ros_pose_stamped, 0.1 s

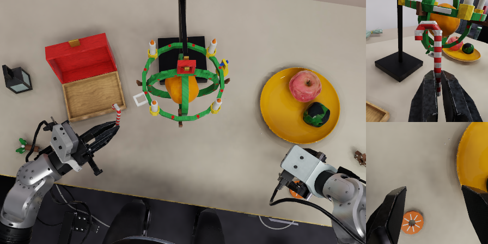R 267 -225 91, 36 41 -84, 90 -40 19, 57. L 259 146 166, 73 -69 -4, -68 -72 14, 6. Camera 136 -17 828, 23 5 -97, 19 -98 0
right_pose: {position: {x: 0.2668, y: -0.2251, z: 0.0913}, orientation: {x: -0.789, y: -0.545, z: -0.275, w: 0.068}}
right_gripper: {position: 0.0572}
left_pose: {position: {x: 0.2593, y: 0.1460, z: 0.1656}, orientation: {x: 0.688, y: -0.218, z: 0.623, w: 0.302}}
left_gripper: {position: 0.0060}

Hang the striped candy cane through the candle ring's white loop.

right_pose: {position: {x: 0.2463, y: -0.2540, z: 0.0754}, orientation: {x: -0.820, y: -0.540, z: -0.181, w: 0.057}}
right_gripper: {position: 0.0576}
left_pose: {position: {x: 0.2718, y: 0.1217, z: 0.1827}, orientation: {x: 0.616, y: -0.241, z: 0.673, w: 0.331}}
left_gripper: {position: 0.0000}
